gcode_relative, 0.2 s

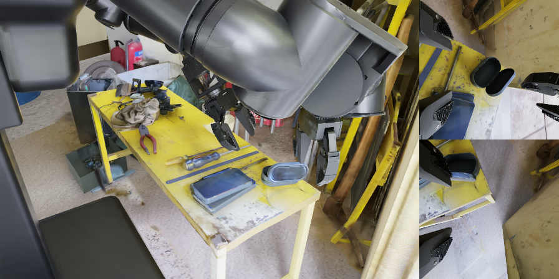R 428 -300 96, 0 0 -100, -37 -93 0, 77. L 415 -90 77, 29 -52 -80, -92 -39 -8, 75. Camera -86 -667 535, 47 72 -51, 84 -55 0

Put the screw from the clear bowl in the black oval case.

T1 G91 G1 X-4.5 Y-10.1 Z-2.0 A-0.1 B0.0 C0.0 S82.0
T2 G91 G1 X2.3 Y20.1 Z5.7 A2.2 B-0.2 C-8.1 S35.3
